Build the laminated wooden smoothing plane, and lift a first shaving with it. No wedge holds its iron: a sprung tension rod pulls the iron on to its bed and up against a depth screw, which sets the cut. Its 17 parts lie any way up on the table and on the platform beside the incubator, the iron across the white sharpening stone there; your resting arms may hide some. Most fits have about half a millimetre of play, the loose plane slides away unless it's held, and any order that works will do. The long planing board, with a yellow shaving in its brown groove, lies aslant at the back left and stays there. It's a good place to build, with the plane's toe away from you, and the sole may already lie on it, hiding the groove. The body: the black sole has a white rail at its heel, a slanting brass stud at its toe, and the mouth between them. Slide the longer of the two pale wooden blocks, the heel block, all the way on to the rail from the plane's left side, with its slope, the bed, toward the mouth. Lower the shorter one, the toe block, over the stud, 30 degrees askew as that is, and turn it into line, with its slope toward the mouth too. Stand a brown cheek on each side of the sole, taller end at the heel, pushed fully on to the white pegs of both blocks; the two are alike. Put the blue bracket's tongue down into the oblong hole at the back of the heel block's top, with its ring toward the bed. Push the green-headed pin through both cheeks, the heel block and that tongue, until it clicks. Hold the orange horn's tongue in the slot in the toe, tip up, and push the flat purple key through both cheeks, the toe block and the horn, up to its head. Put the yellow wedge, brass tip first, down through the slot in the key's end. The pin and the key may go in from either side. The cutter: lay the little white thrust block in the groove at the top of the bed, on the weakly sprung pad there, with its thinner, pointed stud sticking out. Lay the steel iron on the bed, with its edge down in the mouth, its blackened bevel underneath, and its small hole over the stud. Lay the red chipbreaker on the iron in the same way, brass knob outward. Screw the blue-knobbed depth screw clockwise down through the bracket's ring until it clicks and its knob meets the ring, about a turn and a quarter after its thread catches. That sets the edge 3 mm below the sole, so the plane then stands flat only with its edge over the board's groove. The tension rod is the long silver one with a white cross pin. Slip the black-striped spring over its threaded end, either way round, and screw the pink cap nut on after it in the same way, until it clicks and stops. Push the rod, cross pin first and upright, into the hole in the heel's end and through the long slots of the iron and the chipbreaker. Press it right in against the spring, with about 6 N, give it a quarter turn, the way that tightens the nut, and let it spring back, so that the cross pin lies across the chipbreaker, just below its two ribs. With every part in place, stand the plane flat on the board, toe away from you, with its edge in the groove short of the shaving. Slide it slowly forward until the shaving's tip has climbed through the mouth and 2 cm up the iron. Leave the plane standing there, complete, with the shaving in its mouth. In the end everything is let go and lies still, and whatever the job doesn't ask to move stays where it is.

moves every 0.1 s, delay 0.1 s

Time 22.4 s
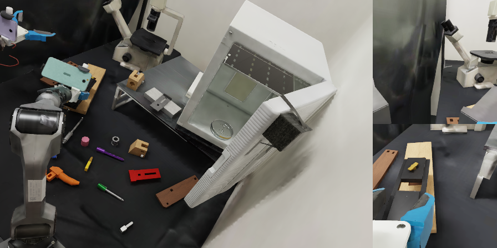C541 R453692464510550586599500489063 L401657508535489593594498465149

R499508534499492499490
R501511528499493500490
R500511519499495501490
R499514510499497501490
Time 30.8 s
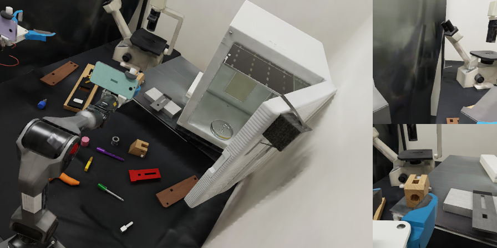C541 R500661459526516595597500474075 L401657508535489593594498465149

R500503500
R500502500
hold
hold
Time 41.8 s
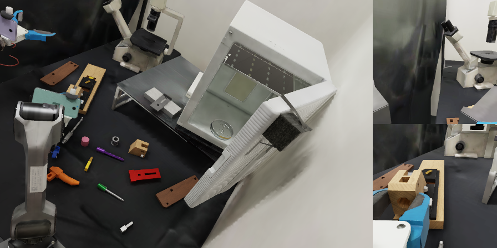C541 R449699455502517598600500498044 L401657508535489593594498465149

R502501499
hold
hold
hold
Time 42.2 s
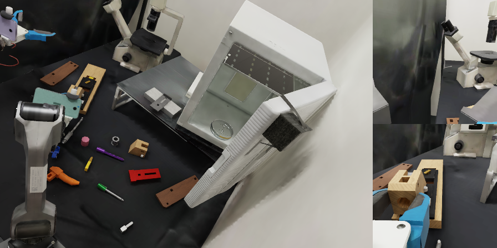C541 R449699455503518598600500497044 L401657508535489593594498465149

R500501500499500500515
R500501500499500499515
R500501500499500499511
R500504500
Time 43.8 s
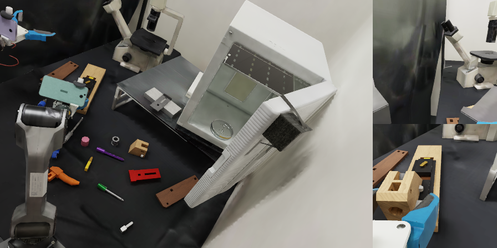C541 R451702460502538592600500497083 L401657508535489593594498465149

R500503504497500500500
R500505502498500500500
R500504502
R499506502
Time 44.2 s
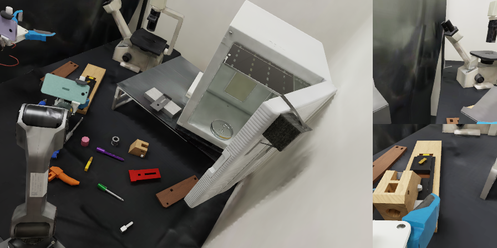C541 R451702461502541591600500498083 L401657508535489593594498465149

R500508502
R500507501499500500460
R500504502500500500460
R500501502500500500461
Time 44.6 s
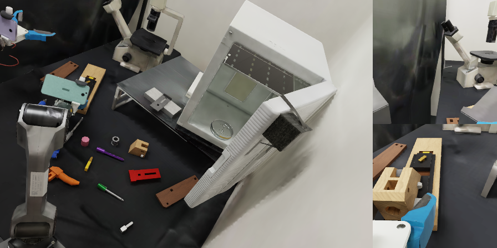C541 R451703461502541591600499498054 L401657508535489593594498465149

R498504501500499501477
R497505500499499501486
R497504500499500501487
R497504500499500501487
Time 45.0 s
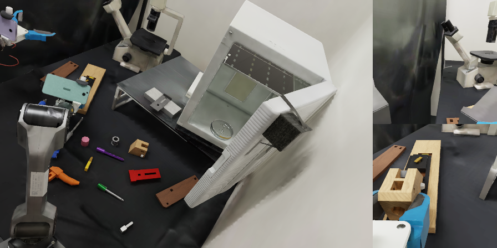C541 R452703462502541591600500498044 L401657508535489593594498465149

R497504500
R499504500
R499504499
R499504499
R499503499
R499503499
R499503499
R499503499
R499503499
R501503499
R503502500
R505502500
R506502501500501499490
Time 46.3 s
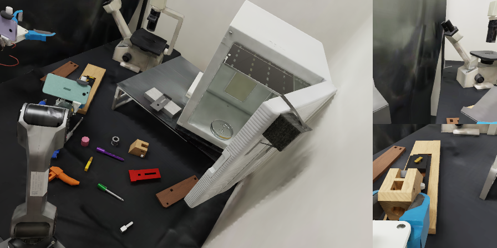C541 R452703462502541591600501497044 L401657508535489593594498465149

R505502500
R505502500
R504502500499500499519
R504502500499500499519
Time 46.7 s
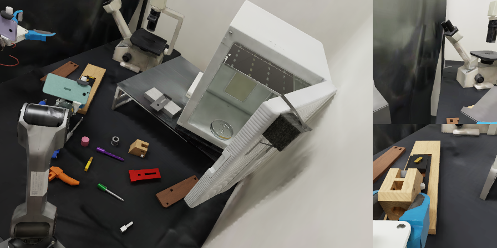C541 R452703462502541591600501497049 L401657508535489593594498465149

R504501499500500499512
R505494501
R505494501
R504494501
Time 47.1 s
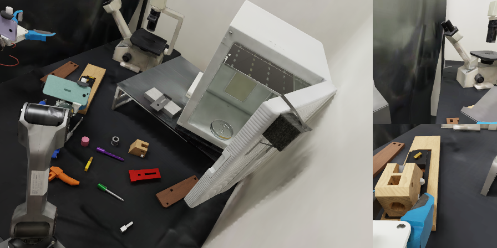C541 R452705462503543590600501497061 L401657508535489593594498465149

R502488495
R501483489
R501477482
R499473478
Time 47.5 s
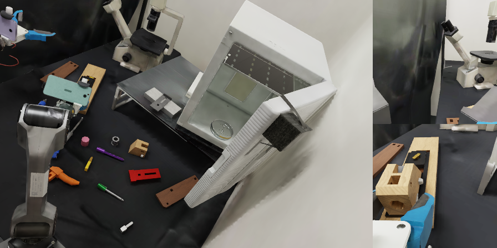C541 R453702459503542591600501497061 L401657508535489593594498465149

R498472475
R496474473
R495477475
R494480478499499500500
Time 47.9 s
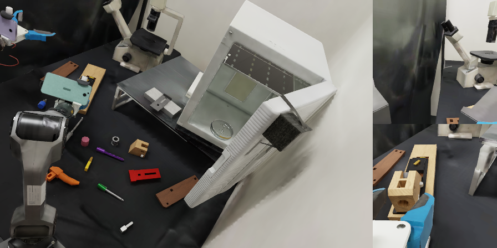C541 R455693451504541591600501495061 L401657508535489593594498465149

R494488486
R494495492
R494499496
R493500497
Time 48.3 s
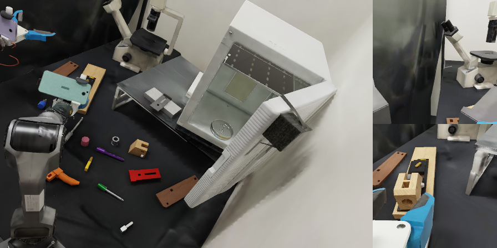C541 R455690448504541591600500495061 L401657508535489593594498465149

R493499498
R493499498
R495499499
R497499499
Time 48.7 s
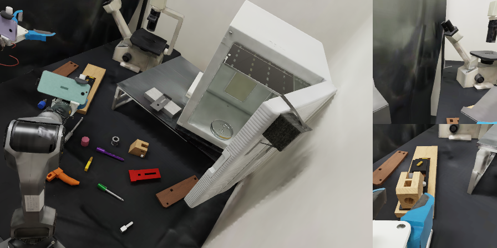C541 R453690448503541591600501496061 L401657508535489593594498465149

hold
hold
hold
hold
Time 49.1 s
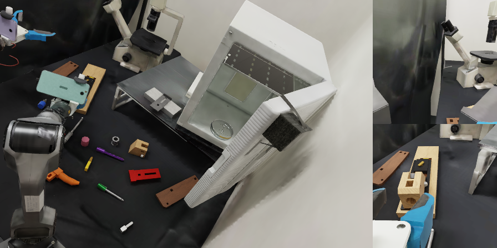C541 R453689448503541591600501496061 L401657508535489593594498465149

R505495500501501500500 L508501498500503500493
R510488499503503500500 L515502495500505501493
R518478498506504500500 L528504490499508502480
R525469497508506500500 L538507486499511503483
R528467498509506500500 L539508486499511503491
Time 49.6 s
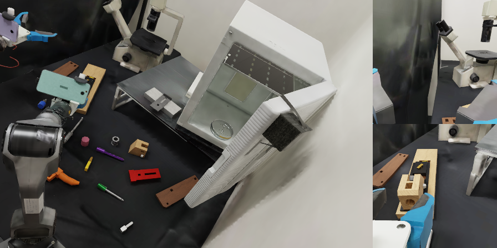C541 R456685446505539592600501495061 L407657505541489591591499459128

R530464497510507500500 L539509484499512504480
R532463495510507499500 L541512482498512504481
R532462494511508499500 L542514481498513505490
R534461492511508499500 L543516479498513505480
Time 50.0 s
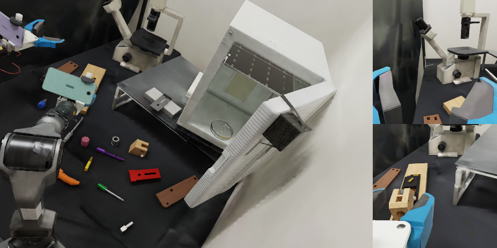C541 R464674444511530595599502488061 L419658499553491585585502447109

R535461490511508499500 L542516478498513505481
R535462489511508499500 L541516477498513505490
R533462488511508499500 L540517476498513506486
R532462486511508499500 L539518474498513506487
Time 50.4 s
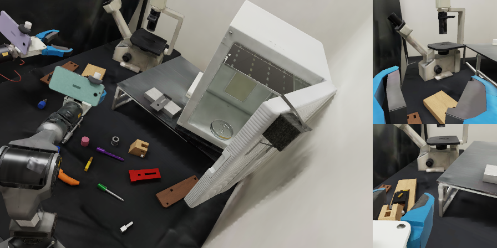C541 R473663441518519596598503481061 L432661492564494576577505436085

R531462485511508499500 L538519473497512506493
R532463483511508499500 L537519472497512506500
R533463481511508498500 L535520472497512506500
R532464480511508498500 L534520472498512506500
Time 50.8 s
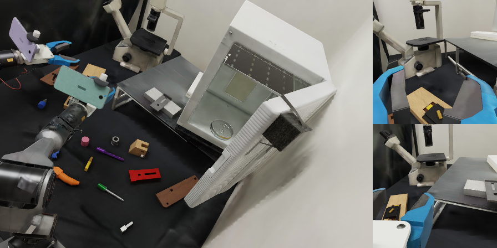C541 R482652435526509596596505474061 L444665483574499567567509426079

R530464479511508498500 L532521470498512506500
R528464477512508498500 L531522468498513507500
R528464476511508498500 L530522467498513507500
R528465474511509498500 L529523466498512507500
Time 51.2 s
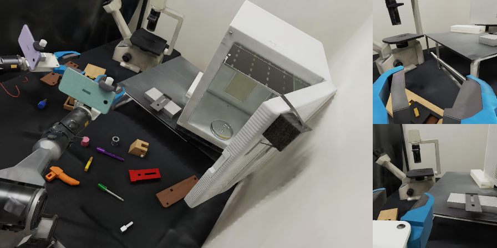C541 R490642428533498594594507467061 L454670472583504556555511417079

R528466473511509498500 L528524466498512507500
R529467472511509498500 L527524466498512507500
R528468470511509497500 L526524466498512507500
R526468468512509497500 L527524466497512508500
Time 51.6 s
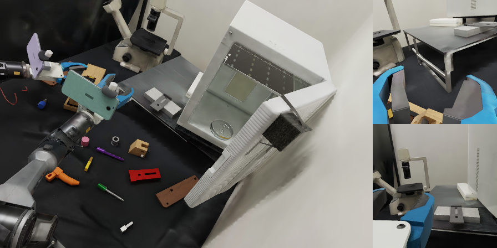C541 R498633420541488591591509460061 L462675461589510544543514411079

R523467468512508497500 L526523466497512508500
R522468467512508497500 L528522468496512507500
R521468466512508497500 L530521469495512507500
R520470465511508497500 L532521471494511506500
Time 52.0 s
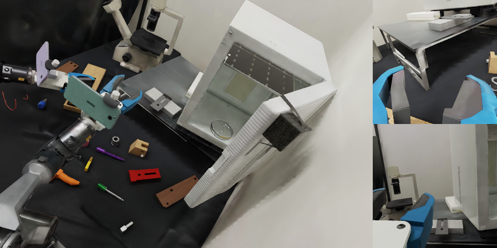C541 R504624409547477585588512454061 L472679450594517531529513405079

R518472465511508497500 L532522471494511507500
R516473466510508497500 L532523472493510508500
R515475466510508496500 L532524473493510508500
R512482476507506497500 L521519482495507506500
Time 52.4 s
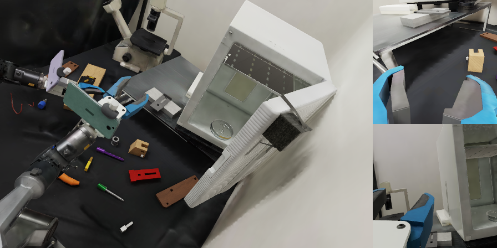C541 R509617399553467578585515449061 L483684440596524518516509402079

R510487482506505498500 L520520483496506507500
R507488486505504498500 L522522481496506508500
R506488485505504498500 L528524477495507509500
R505489488504503498500 L529528475495507510500
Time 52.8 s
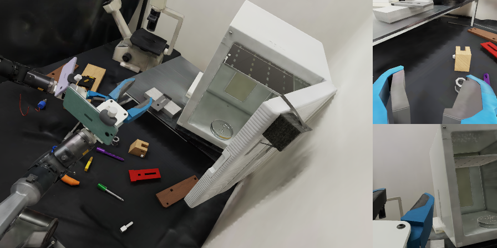C541 R511614394555463575583516447061 L491687433595530508507505400079

R505492491503503498500 L530530476496506511500
R504495495 L528529479497505511500
R503495497 L518522487498503508500
R502494497 L514520491499501507500
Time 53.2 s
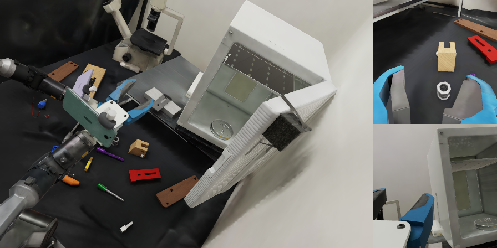C541 R512613393556462573582517446061 L501694425592539499499502400079

R502495498 L514518494500500506500
R502496498 L515517496500499506500
R501497499 L513516495499500505500
R500498500 L510515498500499505500
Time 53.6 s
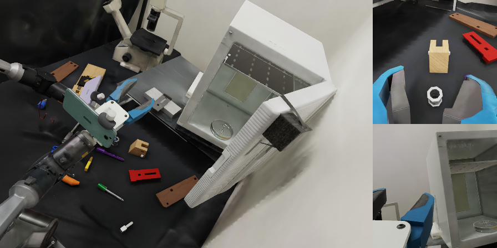C541 R512612392556460572582517445061 L506697421591542497496502400079

L507513501500499504500
L506512502500499503500
L506511502500498503500
L506511502500498503500
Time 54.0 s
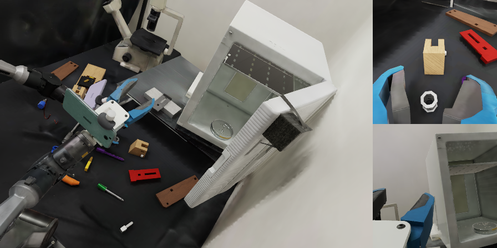C541 R512612392557460572582517445061 L509699419590544496495501400079

L507510502501498503500
L506510503501499503500
L503509505
L500508506
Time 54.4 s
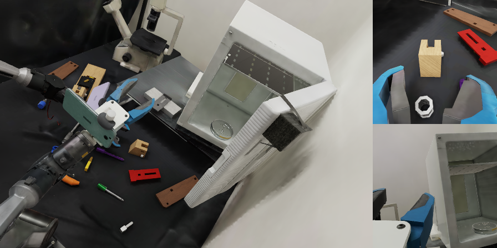C541 R512612392557460572582517445061 L511700418589546495494501400079

L499507506
L500506506
L500506506
L500505506
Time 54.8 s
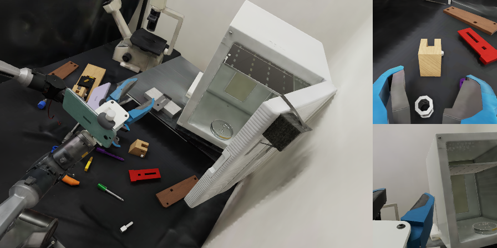C541 R512612392556460572582517445061 L511701418588547495494501400079

L499504504
L500501502
hold
hold
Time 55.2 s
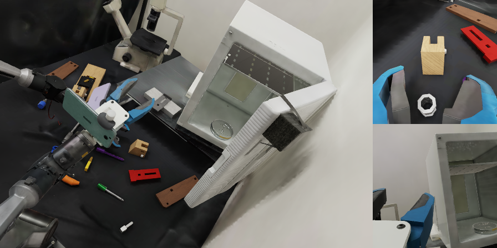C541 R512611392557460572582517445061 L511701419588547497495501400079

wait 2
L508504500
L517508499
L525512499500499500500
L529515498
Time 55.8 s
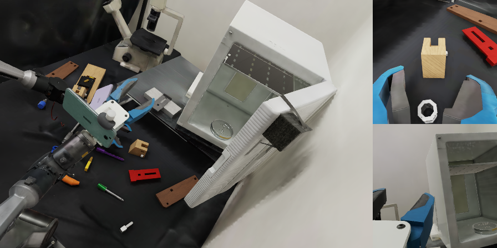C541 R512611392557459572582517445061 L515703419588547497496502400079

L526513499
L522510499
L516507500
L513505501
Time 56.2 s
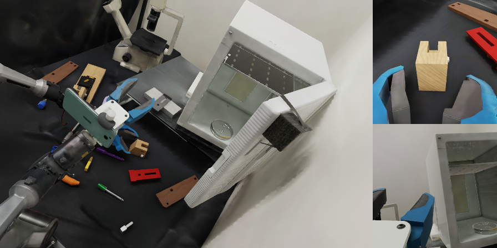C541 R512611392557459572582517445061 L523708418588547497496501400079

L508502501
L504501501
L501499501500500499460
L500499501500500499460
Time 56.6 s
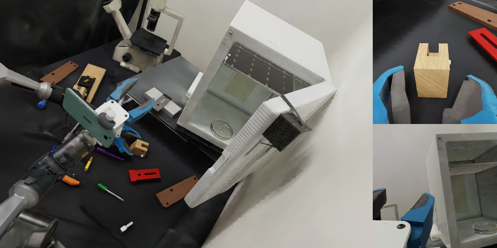C541 R512611392557459572582517445061 L525709418588547497496501400065

L500499501500500499467
L500501500500500500485
L499501500499500500488
L499501500499499500488
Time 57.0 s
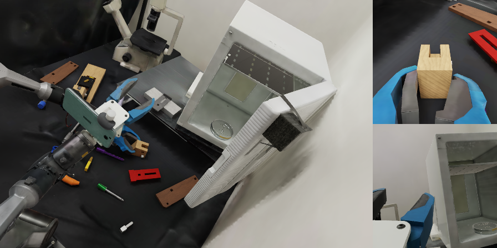C541 R512611392557459572582517445061 L526708418588547497496502400044

L499501499499500500488
L499496499497499499490
L499492500495498498490
L499485499498499498490
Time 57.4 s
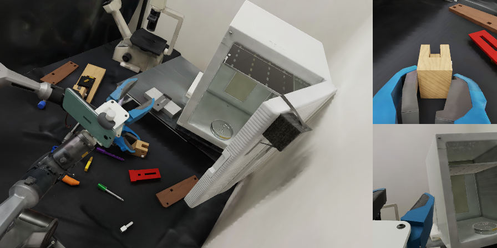C541 R512611392557459572582517445061 L526708418589546497497499400044

L499479499502501498490
L499471499503501497490
L500465500503501495490
L501470500502500495490
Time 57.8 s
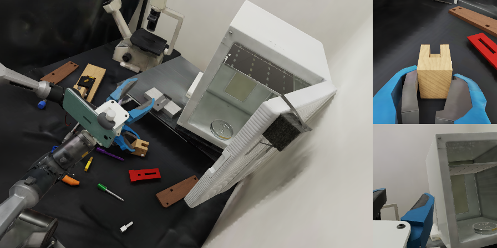C541 R512611392557459572582517445061 L525704418589545498497500400044

L501479500501500497490
L500486500
L500490500
L501489500
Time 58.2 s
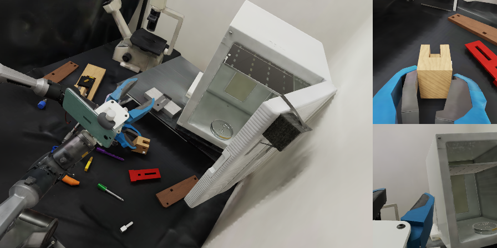C541 R512611392557459572582517445061 L525702418590544498497501400044

L501489500
L501490500
L501491500
L501494500
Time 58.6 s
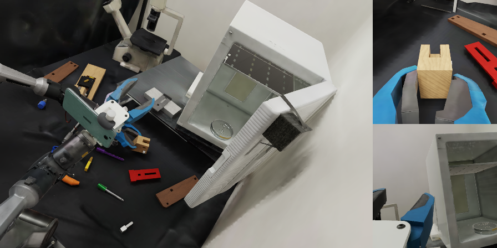C541 R512611392557459572582517445061 L525700418590543498497501400044

L501496500
L501498500
hold
hold
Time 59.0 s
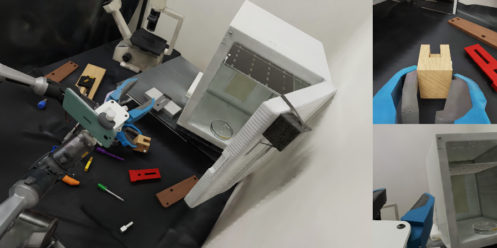C541 R512611392557459572582517445061 L526699418590543498497502400044

hold
hold
R505511502495500502500 L494498504
R509523505491501504500 L488495507500499499490
R512536508487501506500 L476491514500497499490
